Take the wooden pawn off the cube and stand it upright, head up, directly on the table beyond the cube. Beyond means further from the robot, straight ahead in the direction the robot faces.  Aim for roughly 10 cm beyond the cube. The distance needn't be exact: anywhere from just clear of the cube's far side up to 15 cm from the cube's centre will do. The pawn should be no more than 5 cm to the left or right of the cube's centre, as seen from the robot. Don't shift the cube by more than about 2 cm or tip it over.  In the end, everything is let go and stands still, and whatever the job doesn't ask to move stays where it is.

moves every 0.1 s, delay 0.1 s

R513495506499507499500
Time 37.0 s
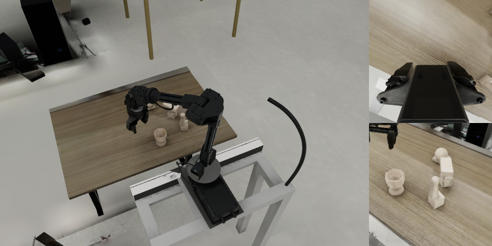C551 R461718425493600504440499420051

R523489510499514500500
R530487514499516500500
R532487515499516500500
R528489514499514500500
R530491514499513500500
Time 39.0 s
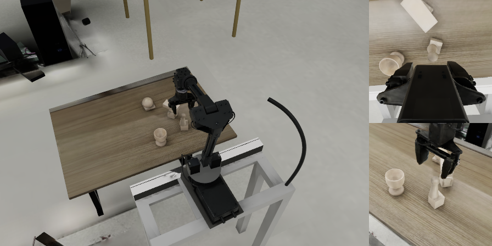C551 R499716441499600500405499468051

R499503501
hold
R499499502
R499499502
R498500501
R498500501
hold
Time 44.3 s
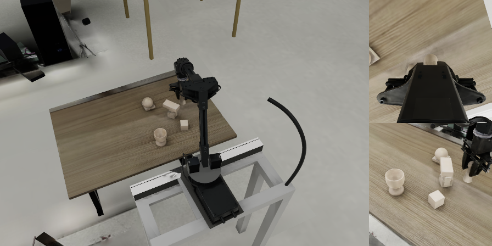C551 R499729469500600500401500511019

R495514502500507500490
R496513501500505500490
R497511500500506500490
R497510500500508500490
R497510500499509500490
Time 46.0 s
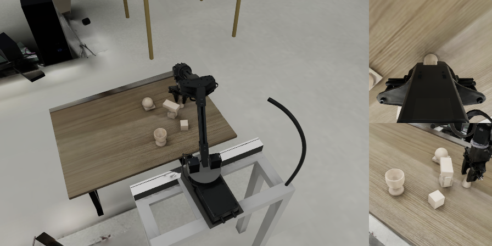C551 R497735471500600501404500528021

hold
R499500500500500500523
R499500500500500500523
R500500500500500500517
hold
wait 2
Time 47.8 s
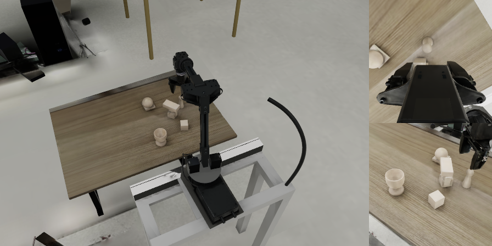C551 R498718466500600501404499528050

R501496499
R501497499
R501497499
R501496500
R501497500
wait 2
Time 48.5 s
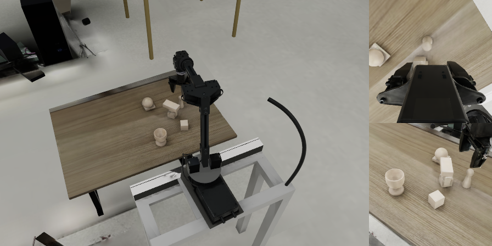C551 R498717466500600501404500528050

hold
hold
hold
hold
hold
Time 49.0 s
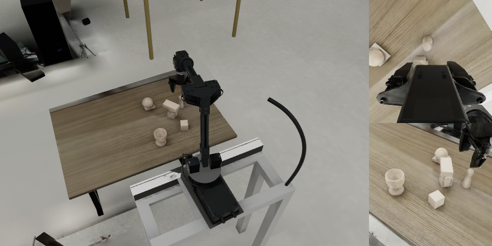C551 R498717466500600501404500528050

hold
hold
hold
hold
hold
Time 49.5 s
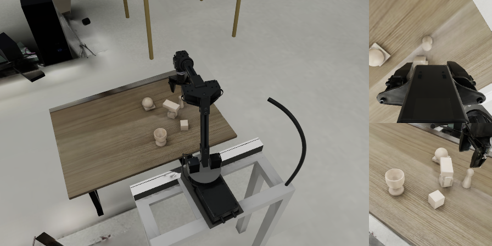C551 R498717466500600501404500528050

done
